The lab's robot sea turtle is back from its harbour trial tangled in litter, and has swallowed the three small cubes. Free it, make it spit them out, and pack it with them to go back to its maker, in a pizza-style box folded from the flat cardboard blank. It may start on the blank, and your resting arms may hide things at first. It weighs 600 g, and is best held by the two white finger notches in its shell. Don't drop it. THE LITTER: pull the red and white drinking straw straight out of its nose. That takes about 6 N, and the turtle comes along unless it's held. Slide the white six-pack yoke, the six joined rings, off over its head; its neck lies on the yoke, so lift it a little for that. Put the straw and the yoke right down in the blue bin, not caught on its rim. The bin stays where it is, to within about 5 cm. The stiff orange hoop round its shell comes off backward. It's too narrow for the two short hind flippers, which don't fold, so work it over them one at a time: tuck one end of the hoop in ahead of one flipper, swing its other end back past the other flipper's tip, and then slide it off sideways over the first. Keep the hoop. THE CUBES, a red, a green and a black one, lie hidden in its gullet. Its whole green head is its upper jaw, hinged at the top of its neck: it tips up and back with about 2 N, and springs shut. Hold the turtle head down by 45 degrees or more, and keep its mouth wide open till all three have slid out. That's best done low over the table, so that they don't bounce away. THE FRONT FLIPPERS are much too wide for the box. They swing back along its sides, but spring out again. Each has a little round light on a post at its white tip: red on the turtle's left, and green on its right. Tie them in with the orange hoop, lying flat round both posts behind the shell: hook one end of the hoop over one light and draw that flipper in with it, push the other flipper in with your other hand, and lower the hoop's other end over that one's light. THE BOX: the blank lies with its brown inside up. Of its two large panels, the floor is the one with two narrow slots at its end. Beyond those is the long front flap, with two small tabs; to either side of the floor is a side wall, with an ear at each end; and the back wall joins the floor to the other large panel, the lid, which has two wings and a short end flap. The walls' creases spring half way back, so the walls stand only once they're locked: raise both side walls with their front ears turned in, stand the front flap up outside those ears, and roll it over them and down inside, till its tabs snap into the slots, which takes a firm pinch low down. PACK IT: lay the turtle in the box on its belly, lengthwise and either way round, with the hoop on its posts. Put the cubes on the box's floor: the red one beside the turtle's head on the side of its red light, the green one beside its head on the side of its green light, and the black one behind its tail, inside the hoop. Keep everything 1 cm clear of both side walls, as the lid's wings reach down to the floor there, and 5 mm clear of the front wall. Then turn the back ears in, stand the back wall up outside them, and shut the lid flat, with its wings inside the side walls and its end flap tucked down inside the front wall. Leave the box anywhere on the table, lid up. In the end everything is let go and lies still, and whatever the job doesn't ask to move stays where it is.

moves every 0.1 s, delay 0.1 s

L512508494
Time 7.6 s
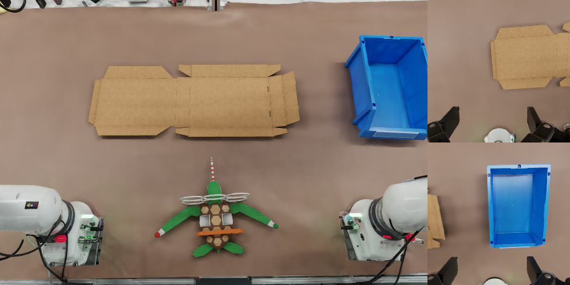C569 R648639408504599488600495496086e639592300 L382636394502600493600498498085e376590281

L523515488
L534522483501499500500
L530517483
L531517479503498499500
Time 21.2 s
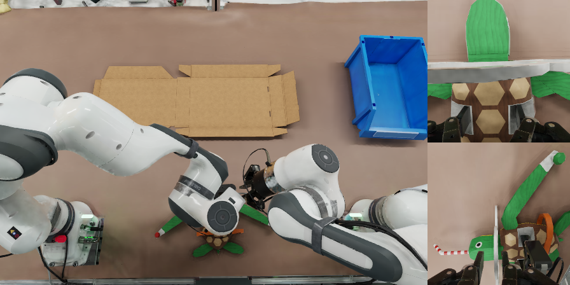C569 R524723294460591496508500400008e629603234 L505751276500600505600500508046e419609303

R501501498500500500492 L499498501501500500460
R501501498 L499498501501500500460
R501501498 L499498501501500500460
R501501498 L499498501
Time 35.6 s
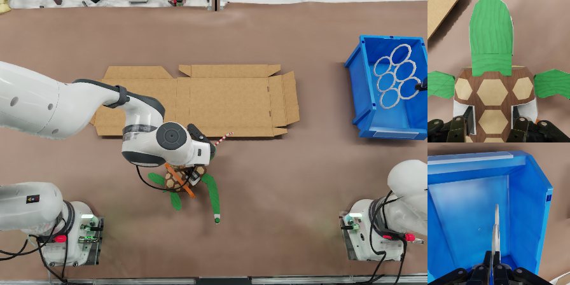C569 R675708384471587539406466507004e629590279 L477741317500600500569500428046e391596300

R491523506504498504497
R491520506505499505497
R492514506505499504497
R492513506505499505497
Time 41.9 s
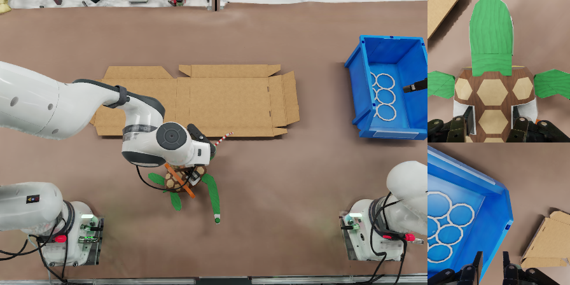C569 R659699377450586513420460455027e631589278 L477741317500600500569500428046e391596300

R481504491495472492500
R482504491495472492500
R482504491495472492500
R482503491495472492500
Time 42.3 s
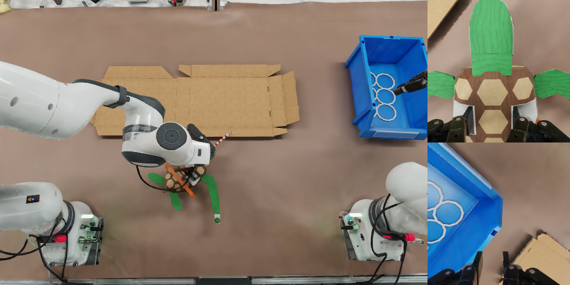C569 R650699375453588498434463435027e631589280 L477741317500600500569500428046e391596300

R483503492496471492500
R483503493497471492500
R483503493497471492500
R484502493497472491500
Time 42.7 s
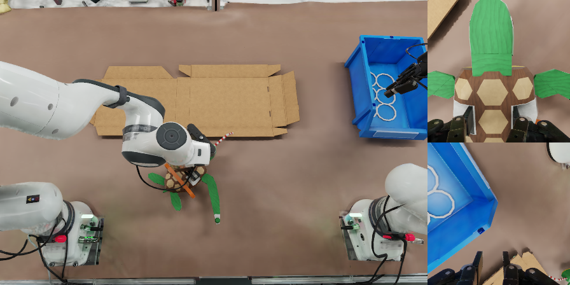C569 R642700373460590485453465419027e631589281 L477741317500600500569500428046e391596300

R484502493498472491500
R484501493498472491500
R485501493499472491500
R485501493499472491500
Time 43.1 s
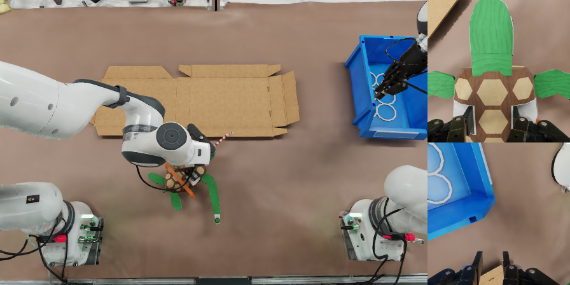C569 R634700372471592475476468409027e629590281 L477741317500600500569500428046e391596300

R486501494500472491500
R493500495500480492500
R495499496500481492500
R498499496501482493500
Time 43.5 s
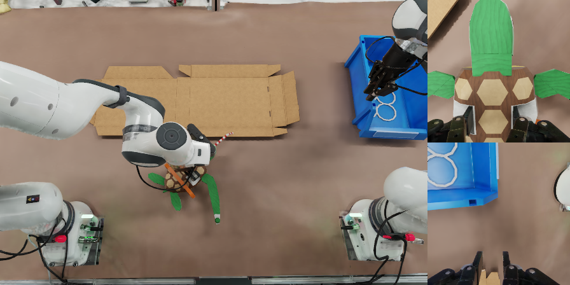C569 R626701370481594470498469405027e628590280 L477741317500600500569500428046e391596300

R498499497501483493500
R501498497501487493500
R503498498501489493500
R504498498501489493500
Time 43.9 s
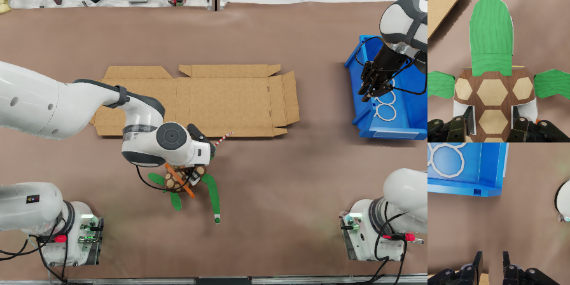C569 R623701369487594469511470405027e627590280 L477741317500600500569500428046e391596300

R504498498502489493500
R503498498502489492500
R502498499502489492500
R504497499503490492500
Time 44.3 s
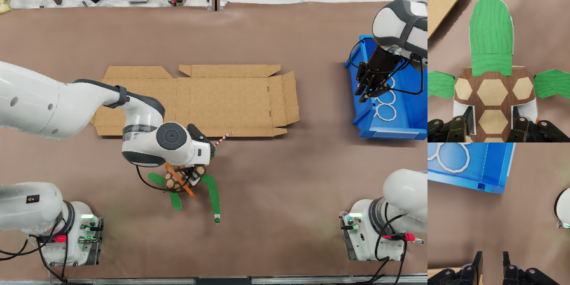C569 R620701369491594468520470407027e627590280 L477741317500600500569500428046e391596300

R507497500503493493500
R510497501503496494500
R512497501503498494500
R513497501502498494500
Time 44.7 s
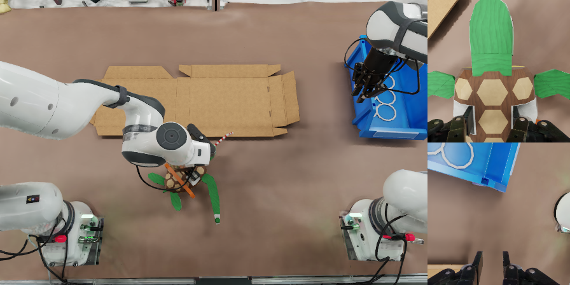C569 R618701368493595468525471408027e627590279 L477741317500600500569500428046e391596300

R513497501502498494500
R513497501502498494500
R513497501502499493500
R513497501502499493500
R513497501502499493500
R513497501502499494500
R513497501502499494500
R512497501502499494500
R512497501502499494500
R505497500504491493500
R497497499505483492500
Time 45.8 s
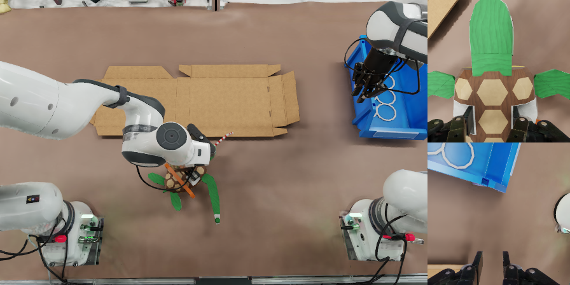C569 R618701368494595468526471408027e627590279 L477741317500600500569500428046e391596300

R490497499506476491500
R485497498508473490500
R485497498509472490500
R487497498509472491500
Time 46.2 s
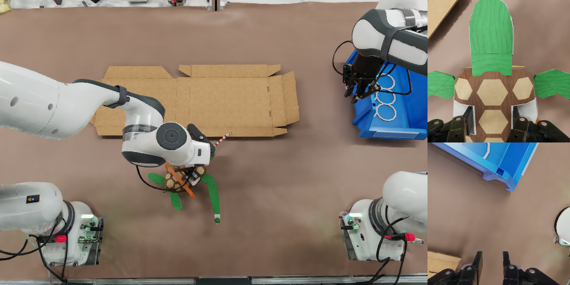C569 R611701367502596471545473415027e626590277 L477741317500600500569500428046e391596300

R489497498509472491500
R490498498509472491500
R490499499509472492500
R489499500510472493500
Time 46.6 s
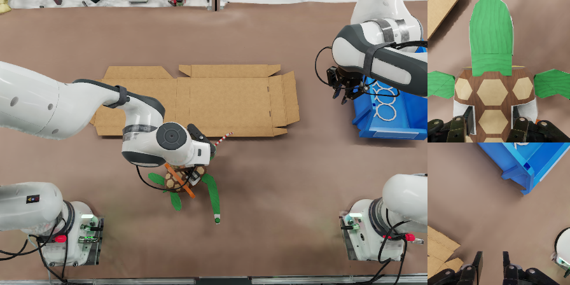C569 R603701366512597478567476429027e624591273 L477741317500600500569500428046e391596300

R489499500510472493500
R489498501510472494500
R488498501510472494500
R487498502510472494500
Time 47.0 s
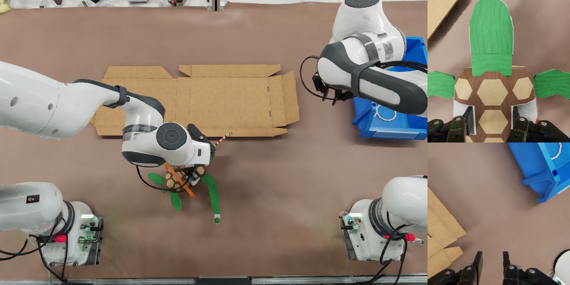C569 R594701365516598488584480450027e623591269 L477741317500600500569500428046e391596300

R487498502511472495500
R486497503511472496500
R486497503511472496500
R485496504511472496500
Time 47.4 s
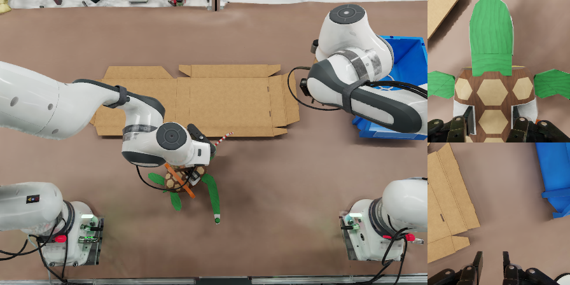C569 R585701365517599500596484477027e624592265 L477741317500600500569500428046e391596300

R484496504511472497500
R483497505510472498500
R483497505510472498500
R483497505510473499500
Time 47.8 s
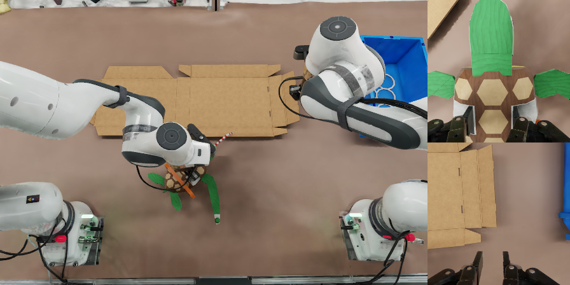C569 R577701364513599508599486501027e625592263 L477741317500600500569500428046e391596300

R482496505510473499500
R482496505510473500500
R481496505510473500500
R481496505509473501500
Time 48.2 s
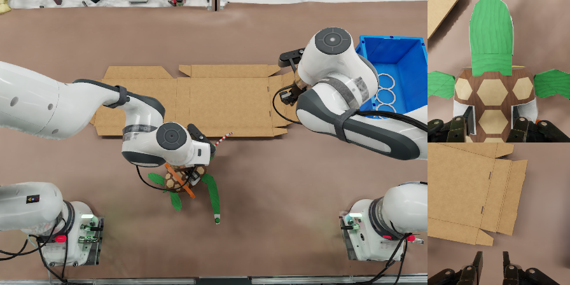C569 R568701365507598517595489528027e626592262 L477741317500600500569500428046e391596300

R480497504508473501500
R479497503507473502500
R477498502506473503500
R475500501505473504500
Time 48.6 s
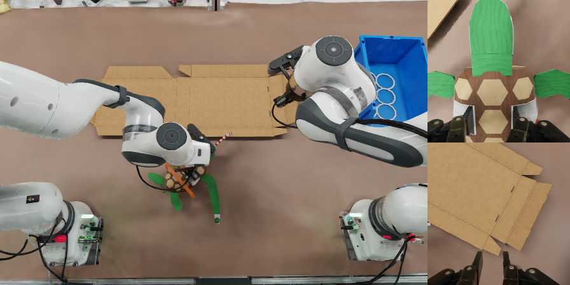C569 R560700365498597524584489553027e628591261 L477741317500600500569500428046e391596300

R473502500504473504500
R472503499503473505500
R472504498502473505500
R472503498501473505500
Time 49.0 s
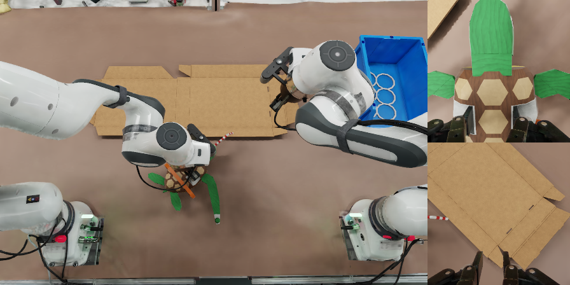C569 R552700364488596525566490574027e631591264 L477741317500600500569500428046e391596300

R473503497500473505500
R472502497500473506500
R471501497500473506500
R470500498500473506500
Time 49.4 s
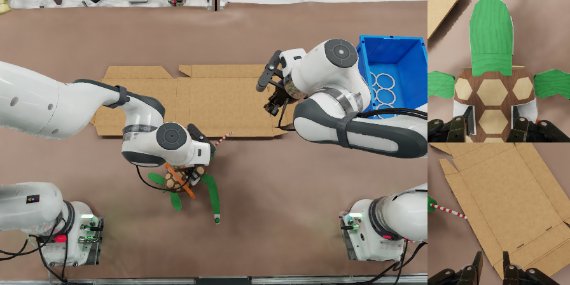C569 R545701362477595519543493590027e632590269 L477741317500600500569500428046e391596300

R470499498500473506500
R470499498500474506500
R471499497499474505500
R471500496498474505500
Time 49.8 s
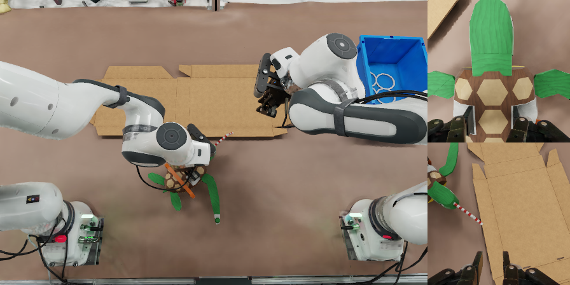C569 R538701360467594510517495599027e632589275 L477741317500600500569500428046e391596300

R472500495497473504505
R472500495497473505505
R473501495497473505505
R473502495497473505500
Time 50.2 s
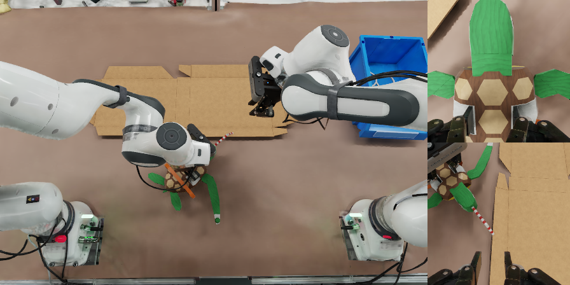C569 R531701357462592497489498599031e630590281 L477741317500600500569500428046e391596300

R473505495497473504500
R472506495497473504500
R472510495497474505500
R472514495497474505500
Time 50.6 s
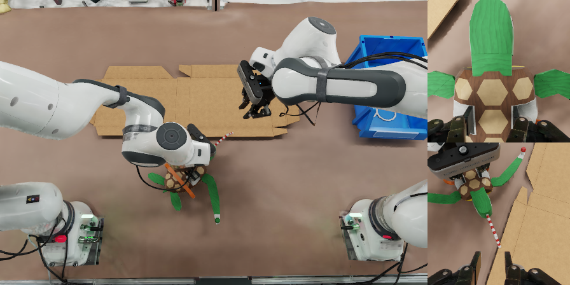C569 R524702355460590484461499592032e626591288 L477741317500600500569500428046e391596300

R473525495496474505500
R474532496496475504500
R478530498497481503500
R483529500498488502500
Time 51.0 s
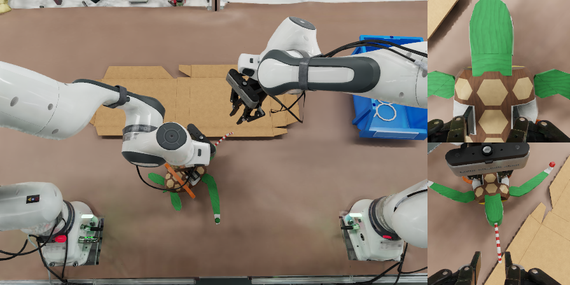C569 R518709352463588471438500579032e620594297 L477741317500600500569500428046e391596300

R488526501499494502500
R492521500499497501500
R494517501
R494514501
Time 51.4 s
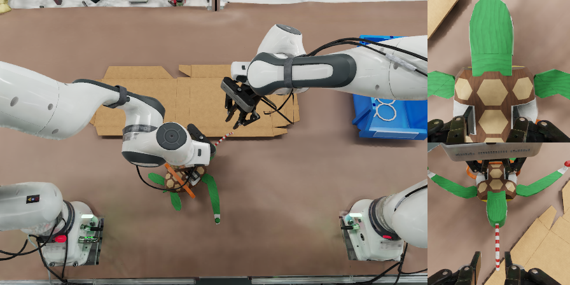C569 R516718352465587466432501573032e615597304 L477741317500600500569500428046e391596300

R494511502501499501500
R494510502
R494509502
R493509503
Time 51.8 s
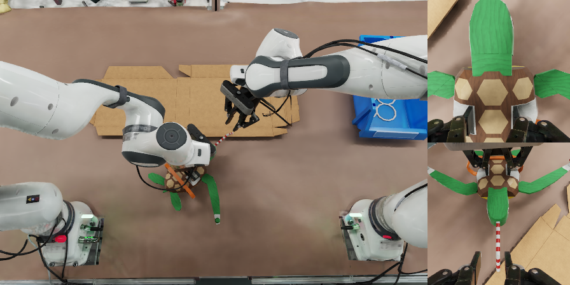C569 R516722351465587465431502572032e613599306 L477741317500600500569500428046e391596300

R493510502
R493507502
R494505502
R494502503
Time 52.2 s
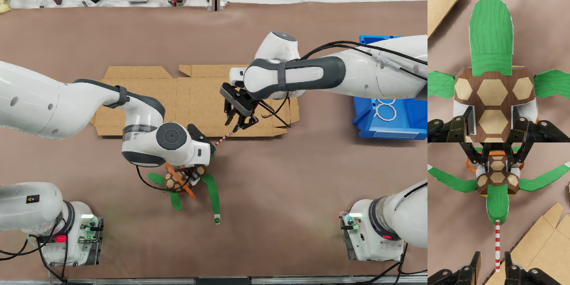C569 R516725351466587465431502572032e612599308 L477741317500600500569500428046e391596301

R494500503
R494499503
R494499502
R495500502
R496500502
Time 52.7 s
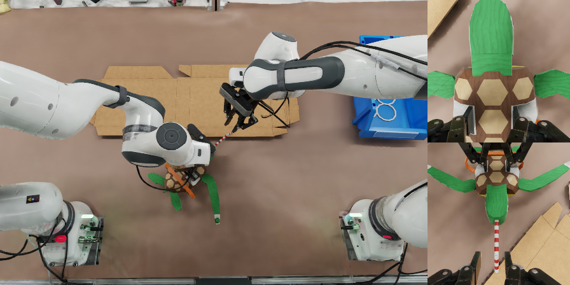C569 R515725352465587465431501572032e612600308 L477741317500600500569500428046e391596301

R497500502
R497500502
R497500502
R497500502
R497500501
R499501501
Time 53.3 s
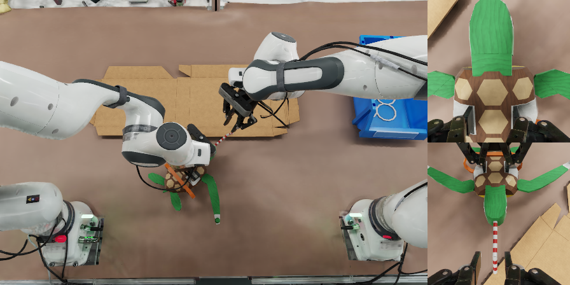C569 R515725352465587466431501572032e612600308 L477741317500600500569500428046e391596301

R500501501
hold
hold
hold
hold
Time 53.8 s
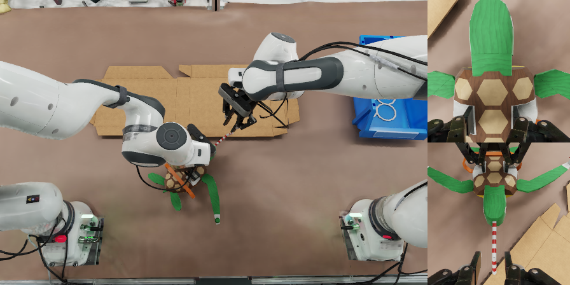C569 R514725352464587466431500572032e612600308 L477741317500600500569500428046e391596301

R496508496
R492517492501500500500
R489525488
R488531485501500499500
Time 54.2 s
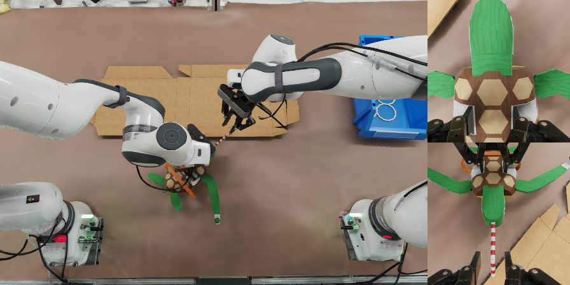C569 R513727351464587466431500573032e611601309 L477741317500600500569500428046e391596301

R491529485
R493526487
R495520490
R496515492
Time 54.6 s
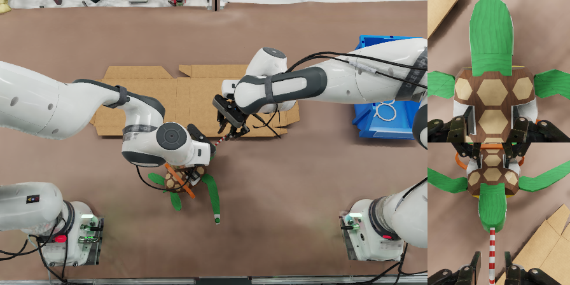C569 R510735347464587466432500573032e607604312 L477741317500600500569500428046e391596301

R496512493
R495512493
R496508495
R497505496
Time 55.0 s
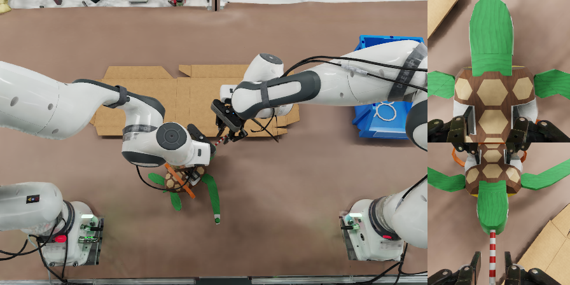C569 R508739346464587466432500573032e605605314 L477741317500600500569500428046e391596301

R498502497
R499501498
R499500498501500499469
R499500499501500499469
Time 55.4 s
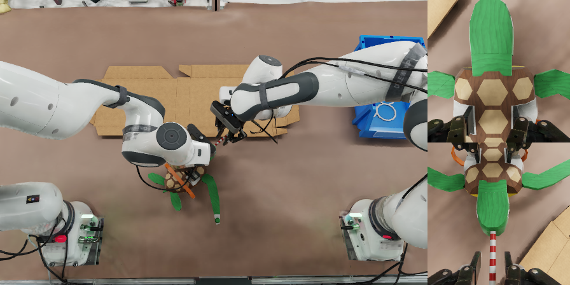C569 R508740345464587467432500573032e605606314 L477741317500600500569500428046e391596301

R500500499501500499469
R501500500501500499485
R501500500501500499493
R501501500501500499494
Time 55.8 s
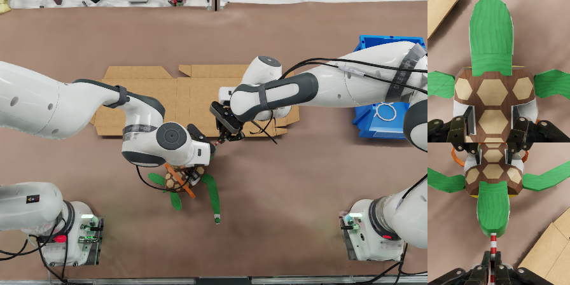C569 R508740345464587467432500573007e605606314 L477741317500600500569500428046e391596301

R501501500501500499494
hold
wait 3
R504500503
R508500505
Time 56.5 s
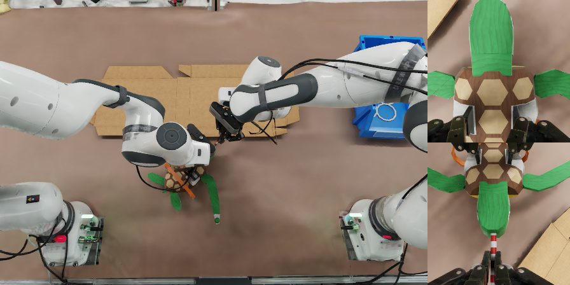C569 R507740345465587467431500573007e604606314 L477741317500600500569500428046e391596301

R510500508
R513499510
R515499512
R518499513
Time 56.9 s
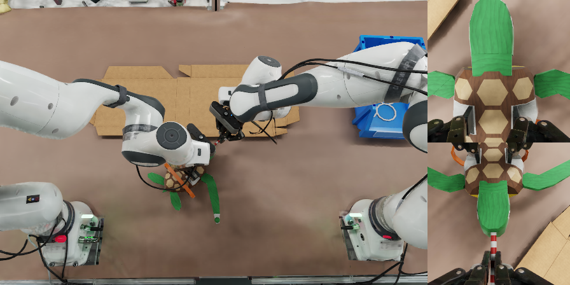C569 R508740346465588467432499573007e604606314 L477741317500600500569500428046e391596301

R520499514 L502499498
R522499515 L502499498
R522499515 L502499498
R522498515 L502499498
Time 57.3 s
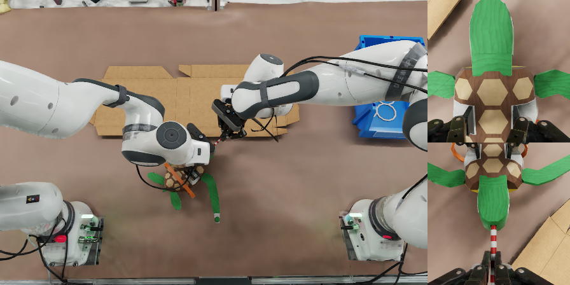C569 R510740348465588467432500573007e605606314 L477741317500600500570500428046e391596301

R521497514 L502499498
R521497513 L502499498
R522497514 L502499498
R522496511
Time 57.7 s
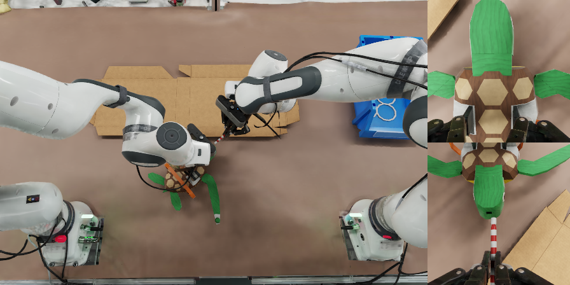C569 R513741352464588468433500574007e606606315 L477741316500600500569500428046e391596301

R521495509 L498501502
R521495506 L497501503
R521494504 L497501503
R518494501 L497501503
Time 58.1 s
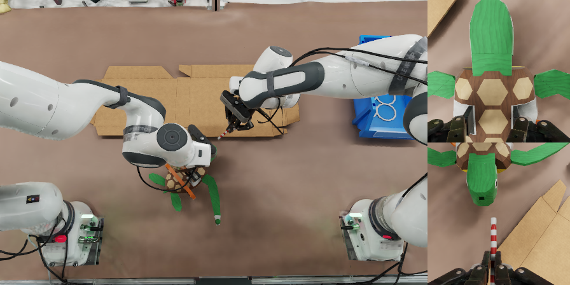C569 R516741357464588469433499574007e607606316 L478741316501600500569500427046e391596300

R517494500 L497501503
R517494500499497499494 L497501503
R518493500499497499494 L497501503
R519493501499497499494 L498501503
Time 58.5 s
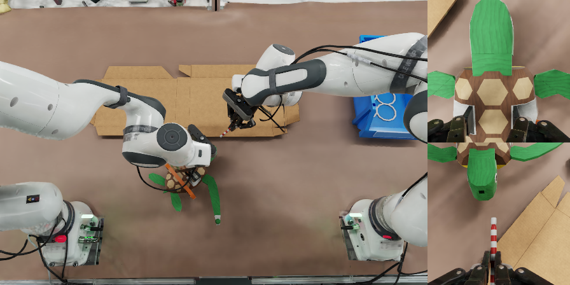C569 R518741359463588469433498574007e608606317 L478741316501600500569500427046e391596300

R518493500 L498501502
R516493498
R514493496
R512493495499498499494
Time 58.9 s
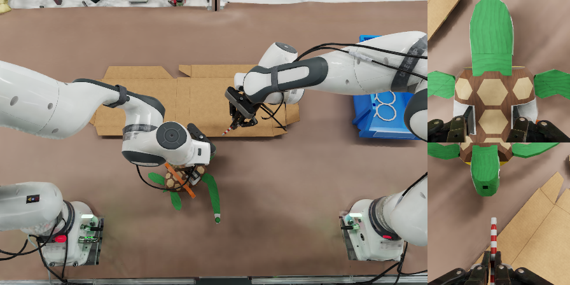C569 R519741360463588469433498574007e609606317 L477741317500600500569500428046e391596301

R512493495499498499494
R511493496
R510494496
R509495495
